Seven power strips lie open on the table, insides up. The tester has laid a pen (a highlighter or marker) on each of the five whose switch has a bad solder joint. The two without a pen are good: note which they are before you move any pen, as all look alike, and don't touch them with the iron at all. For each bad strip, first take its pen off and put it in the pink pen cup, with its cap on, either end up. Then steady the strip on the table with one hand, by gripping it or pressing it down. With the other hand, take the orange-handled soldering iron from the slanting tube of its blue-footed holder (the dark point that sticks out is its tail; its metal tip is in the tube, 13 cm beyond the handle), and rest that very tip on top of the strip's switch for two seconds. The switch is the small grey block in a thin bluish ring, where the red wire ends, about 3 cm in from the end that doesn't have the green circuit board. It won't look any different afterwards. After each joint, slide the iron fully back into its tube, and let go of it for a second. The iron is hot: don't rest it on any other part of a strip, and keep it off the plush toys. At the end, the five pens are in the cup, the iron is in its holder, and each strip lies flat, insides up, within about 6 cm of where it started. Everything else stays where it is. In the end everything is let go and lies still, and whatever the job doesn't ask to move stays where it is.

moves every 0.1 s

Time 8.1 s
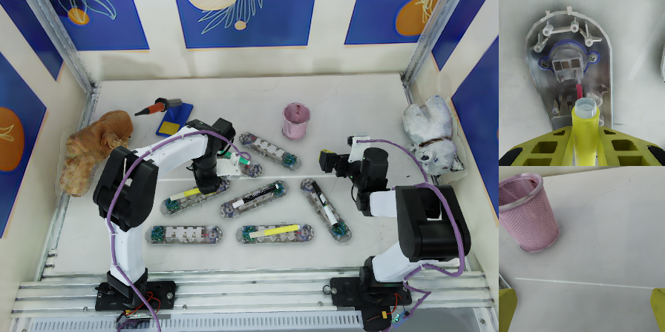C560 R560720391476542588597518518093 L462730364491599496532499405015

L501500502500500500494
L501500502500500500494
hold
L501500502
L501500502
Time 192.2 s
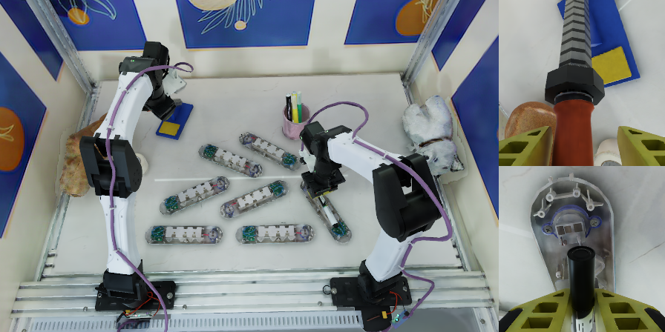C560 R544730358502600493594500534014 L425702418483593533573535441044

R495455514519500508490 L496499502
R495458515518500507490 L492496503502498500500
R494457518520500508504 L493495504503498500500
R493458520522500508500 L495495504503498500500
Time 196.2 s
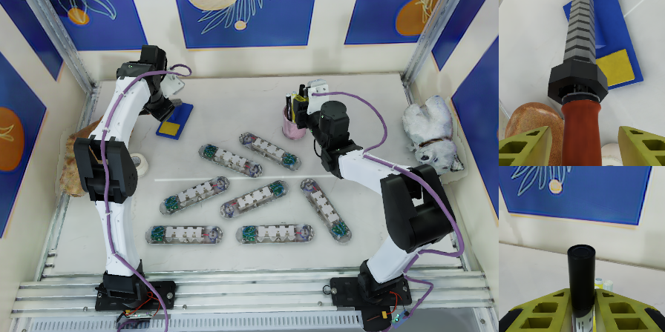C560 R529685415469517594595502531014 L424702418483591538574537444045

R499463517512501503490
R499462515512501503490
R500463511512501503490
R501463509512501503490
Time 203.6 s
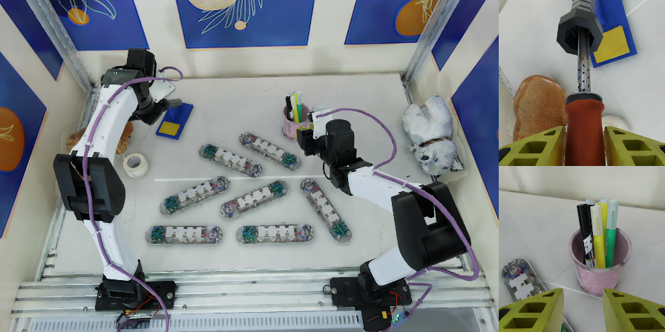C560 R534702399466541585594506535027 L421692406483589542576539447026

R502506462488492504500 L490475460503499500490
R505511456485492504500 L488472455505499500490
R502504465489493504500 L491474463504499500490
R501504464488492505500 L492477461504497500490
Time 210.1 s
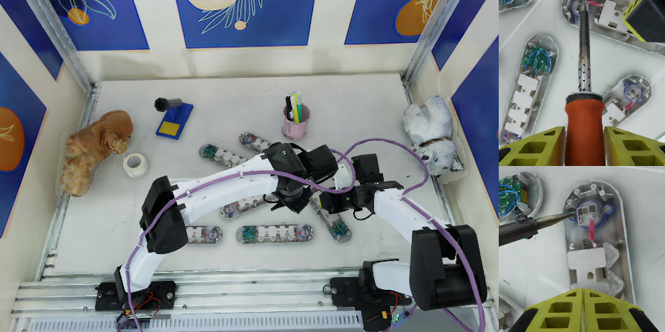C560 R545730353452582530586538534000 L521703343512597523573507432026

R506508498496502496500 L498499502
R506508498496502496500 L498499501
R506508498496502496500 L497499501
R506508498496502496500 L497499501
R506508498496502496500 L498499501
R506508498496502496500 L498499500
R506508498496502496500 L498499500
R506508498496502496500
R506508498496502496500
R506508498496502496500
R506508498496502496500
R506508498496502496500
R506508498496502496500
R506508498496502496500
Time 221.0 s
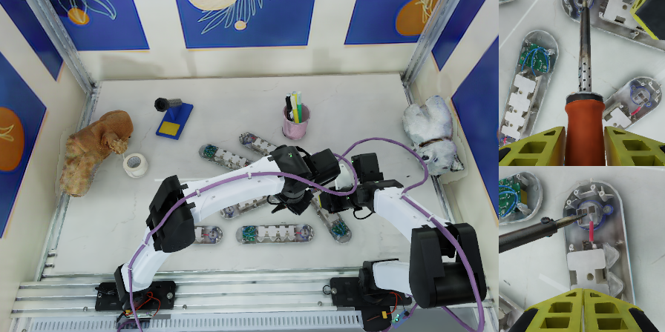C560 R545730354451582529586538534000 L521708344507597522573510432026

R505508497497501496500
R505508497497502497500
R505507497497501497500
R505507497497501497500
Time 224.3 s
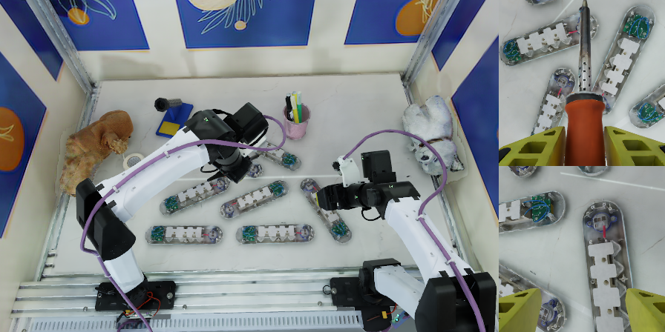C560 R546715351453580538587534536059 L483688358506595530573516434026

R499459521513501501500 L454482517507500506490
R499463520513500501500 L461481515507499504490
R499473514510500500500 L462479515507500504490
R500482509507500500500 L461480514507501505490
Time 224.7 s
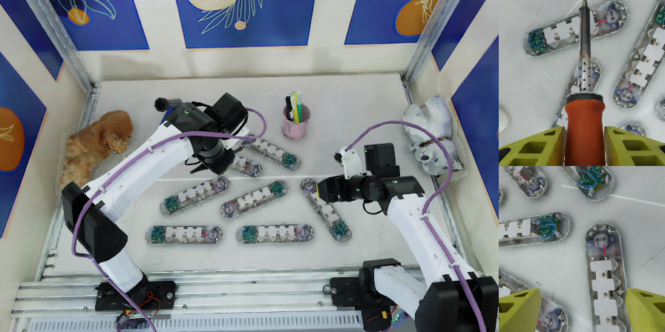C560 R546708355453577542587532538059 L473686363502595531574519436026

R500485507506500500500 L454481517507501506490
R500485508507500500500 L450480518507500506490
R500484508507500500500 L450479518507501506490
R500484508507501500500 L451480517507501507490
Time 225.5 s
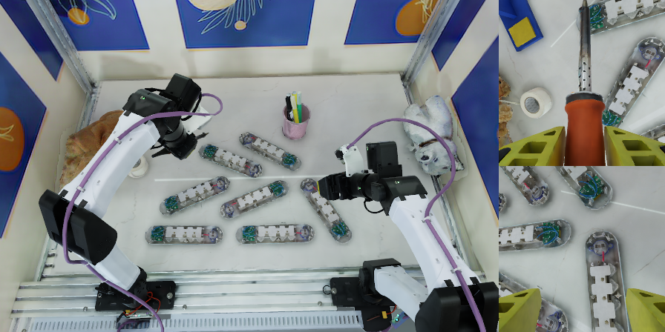C560 R546705356453576545587530539059 L450684372494594534574527439026

R499498503 L465479513508500505490
R500498503 L467479514508501505490
R500498503 L465478517509501506490
R499498502 L458476521510500506490
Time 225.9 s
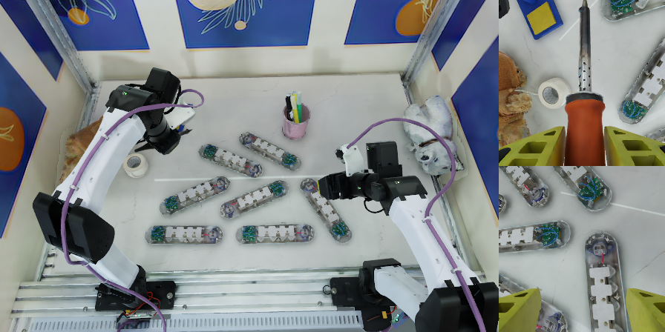C560 R546705356453575546587530539059 L437683376489594533574530440026

L466476519510500505490
L467474521511499504490
L465473523511498504490
L461472525512496504490
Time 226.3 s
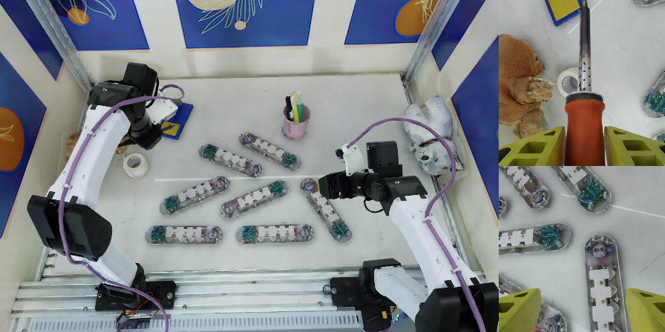C560 R546705356453575547587530540059 L425681379484593534575534443026

L468475522511497504490
L479484525508498504490
L486489528506499503490
L487492531506498503490
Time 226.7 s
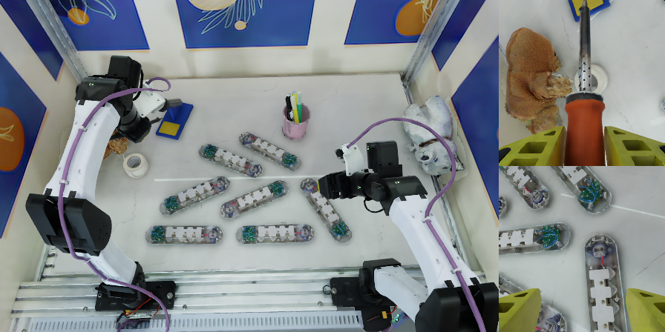C560 R546705356453575547587530540059 L419680383482592535576535446026

L488493527506498503490
L492491523506499503490
L494488522507499502490
L495487523507500502490
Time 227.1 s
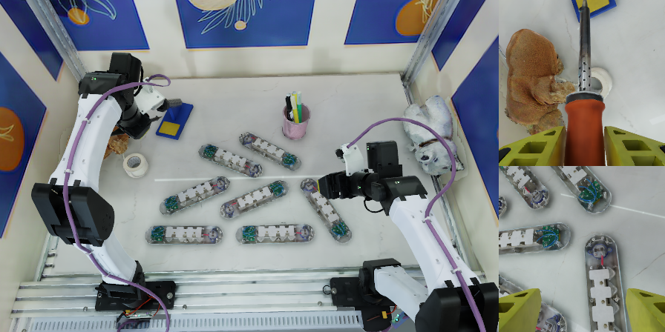C560 R546705356453575547587530540059 L418682386481592533577535446026

L496489522507500502490
L496490521506500502490
L497491521506500502490
L497489519506500502490
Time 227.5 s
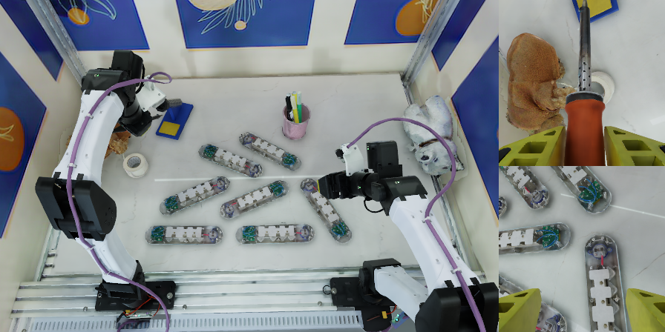C560 R546705356453575547587530540059 L418684389481593533577535446026

L496488516507499502490
L496486514507500502490
L496486513507500502490
L496486513507500502490
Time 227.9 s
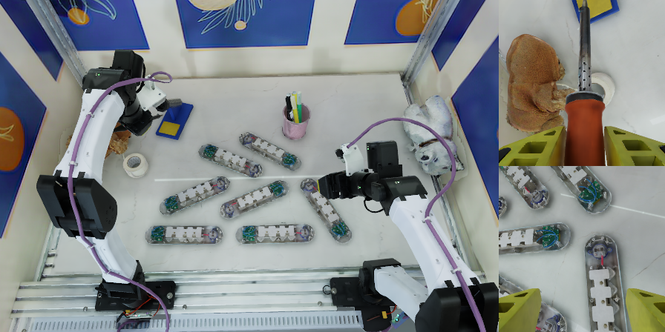C560 R546705356453575547587530540059 L418684390481593533576535446026

L496486513507499502490
L496488512506499502490
L496492508504499502490
L497498504
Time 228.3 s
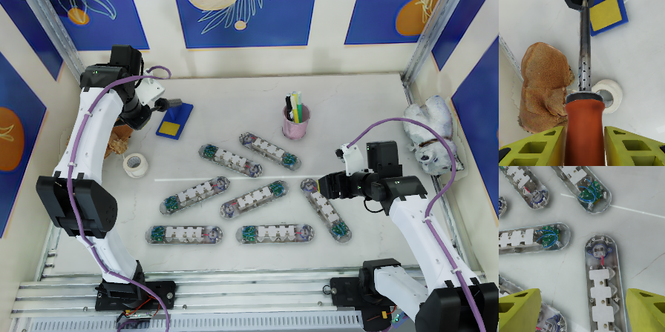C560 R546705356453575547587530540059 L418680393480590538576538448026

L497500501
hold
hold
hold
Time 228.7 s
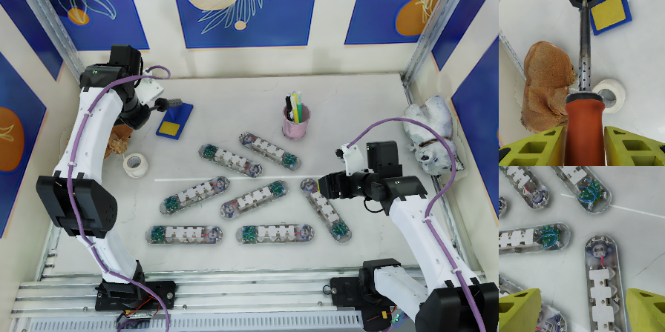C560 R546705356453575547587530540059 L417680393479590538576539448026

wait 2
L501503501
L501506501498500500490
L502509506
L502512510497500500490
L503510512
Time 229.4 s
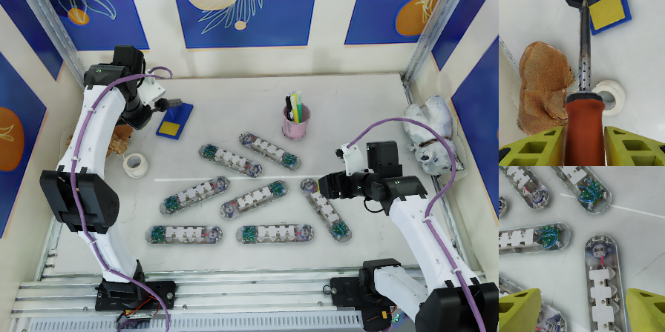C560 R546705356453575547587530540059 L417684395479591535576538447026

L503507511
L502503505
L502500502
L502499500
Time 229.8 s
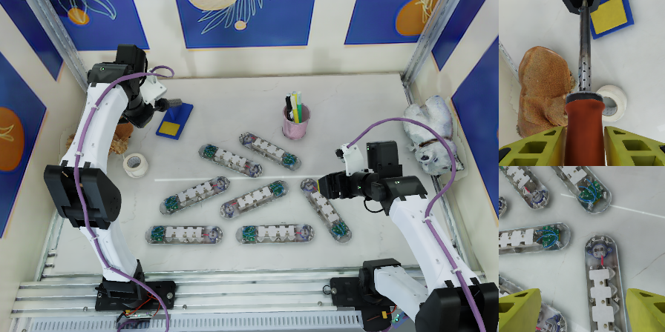C560 R546705356453575547587530540059 L417685397479591535576538447026

L502499500
L503503504499501500490
L504506508
L507513516497502500490
L510519522496502500490
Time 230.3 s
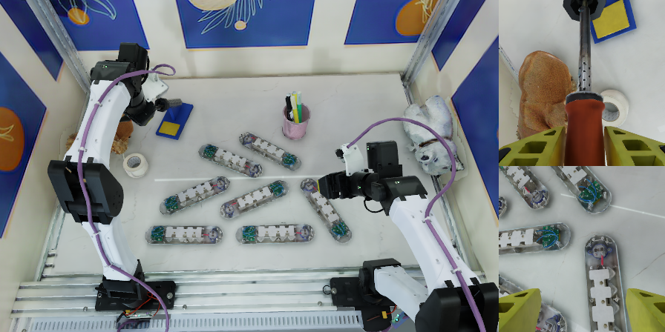C560 R546705356453575547587530540059 L418687401479591535576538447026

L512524528496502500490
L513528526496502500490
L511521517497502500490
L510516513
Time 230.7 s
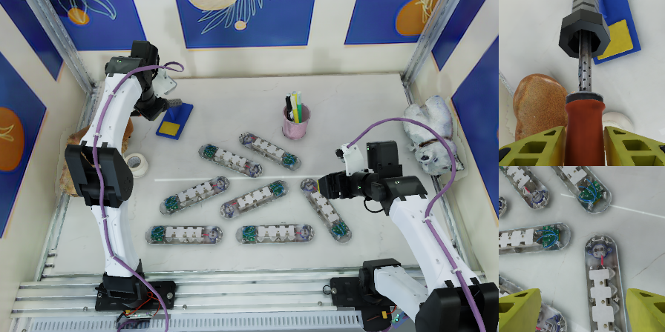C560 R546705356453575547587530540059 L420694410480592533575536445026

L508513511498501500490
L509513512
L510514511497502500490
L509510505497502500490
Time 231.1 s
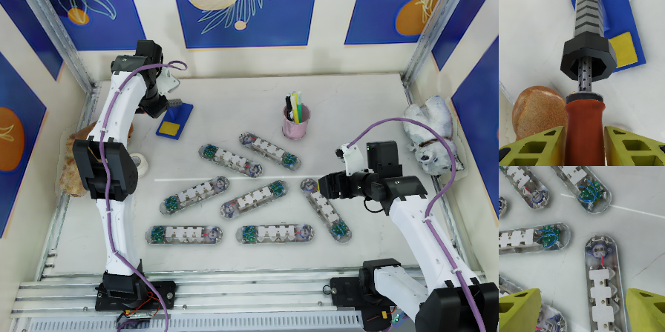C560 R546705356453575547587530540059 L421698415480592533575536444026

L508508502
L508507500
L508507501
L509508502
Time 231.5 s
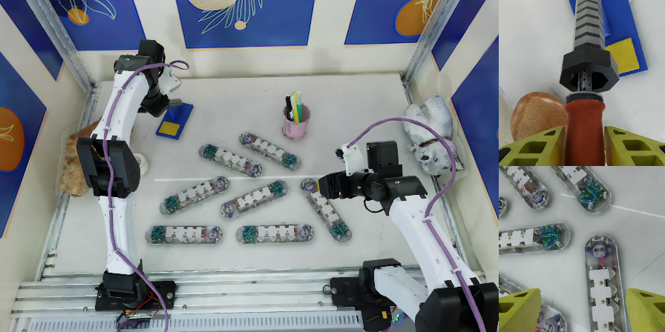C560 R546705356453575547587530540059 L422700417480592533575536444026

L509508502
L509507502
L508505500
L507504498
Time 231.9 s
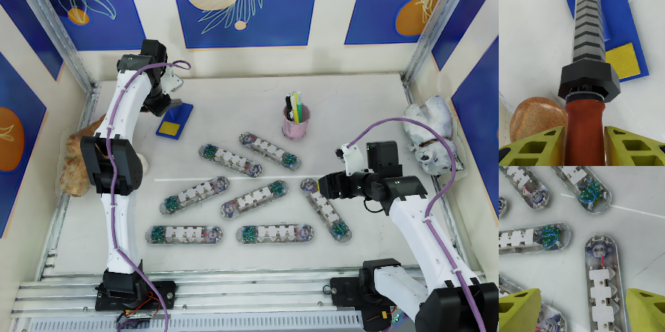C560 R546705356453575547587530540059 L422701419480592533574536444026

L507503497
L507503497
L507503497
L507503497
L506503497
L506503497
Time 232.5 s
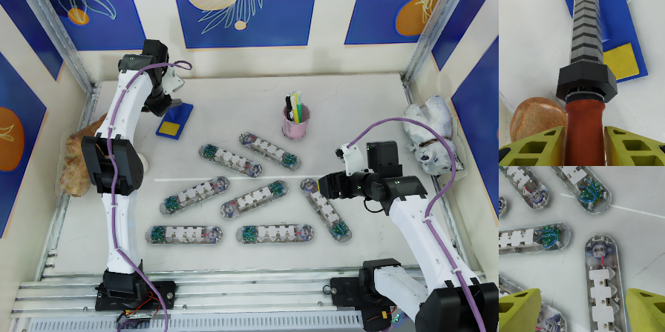C560 R546705356453575547587530540059 L423701419479592533574537443026

L504503497
L504503498
L503503498
L502502498
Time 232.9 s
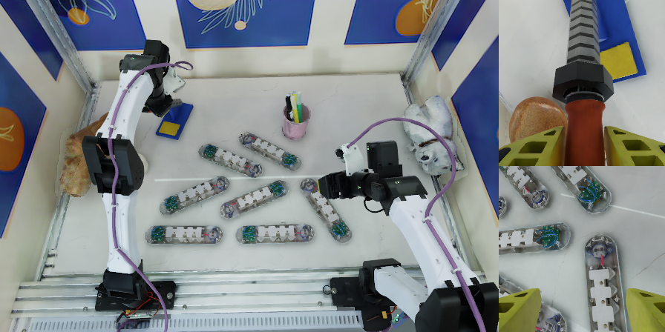C560 R546705356453575547587530540059 L423701418479592532573536443026

L501502499
L501502499
L501502499
L501502499
L501502499
L501502499
L501502499
L501502499
hold
L501502499
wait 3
L501501499500501500521
L501502499500501500521
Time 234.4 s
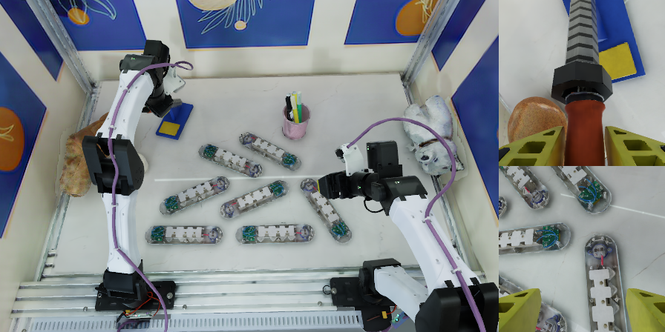C560 R546705356453575547587530540059 L424703418480593531574535442035

L501501499500501500519
L497494503
L495491504503499502500
L495491504503499502500
L495491504503499502500
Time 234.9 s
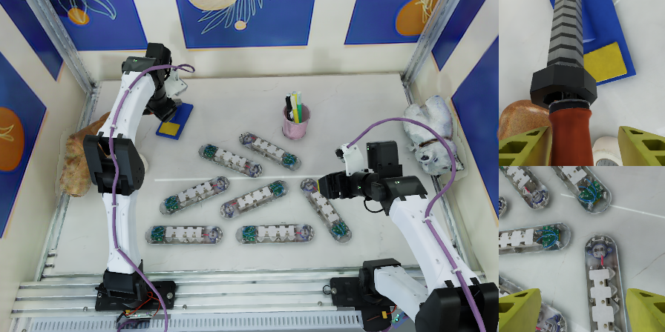C560 R546705356453575547587530540059 L425704417482594529574533441045

L498486509507499501515
L500480514511498500515
L505468507515498499508
L509456498517498498500
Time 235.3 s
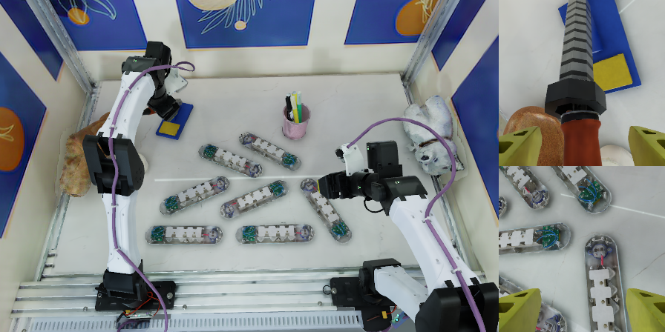C560 R546705356453575547587530540059 L426703419483592535574536443059

L512447485517499498500
L513441481517500498500
L507456486513499499500
L501475493508498500500
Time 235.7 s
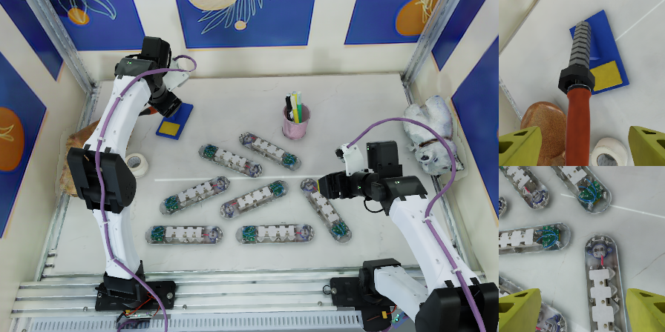C560 R546705356453575547587530540059 L431688414486587548574541447059

L497492499504497501500
L496501499501497501500
L496500499501497501500
L496499499501497501500
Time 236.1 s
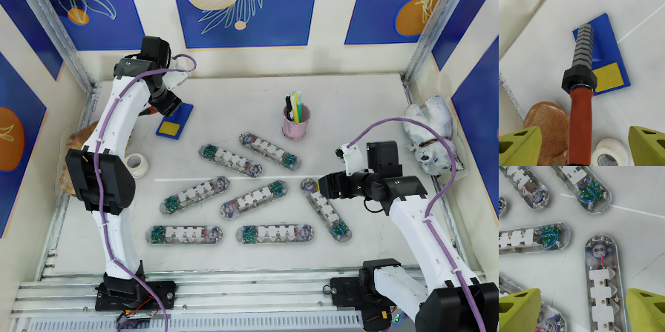C560 R546705356453575547587530540059 L431687414486586548574542448059

L496498499
L497497499
L499497499
L499496499
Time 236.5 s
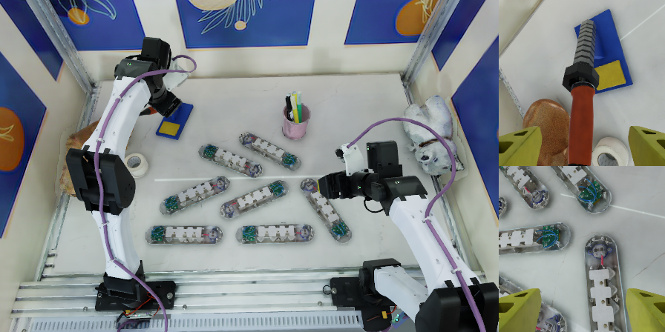C560 R546705356453575547587530540059 L430688414484586548575542449059

L500495499
L500495500
L500495500
L500496500
L500497500
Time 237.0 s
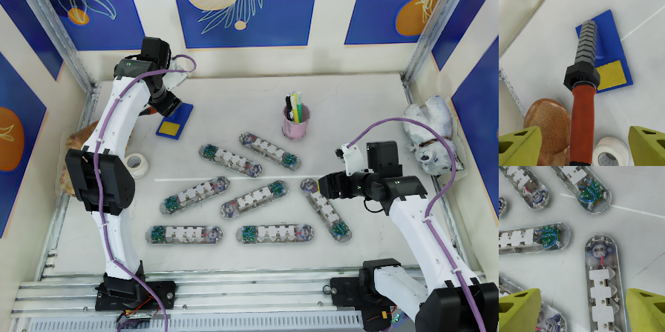C560 R546705356453575547587530540059 L430688414484586548575543449059

L500497500
hold
hold
hold
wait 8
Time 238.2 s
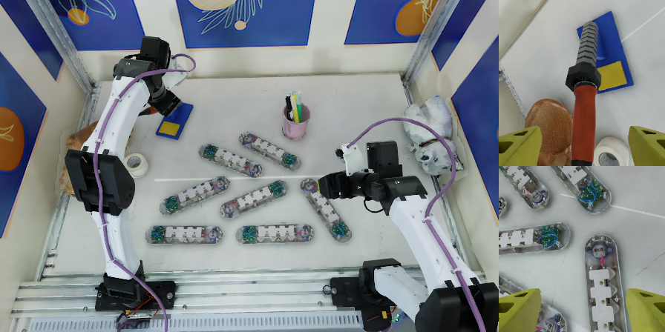C560 R546705356453575547587530540059 L430687414484586549575543450059

hold
hold
hold
hold
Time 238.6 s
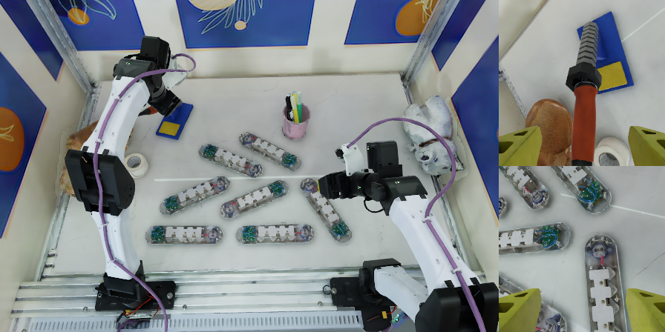C560 R546705356453575547587530540059 L430687414484586549575543450059

done
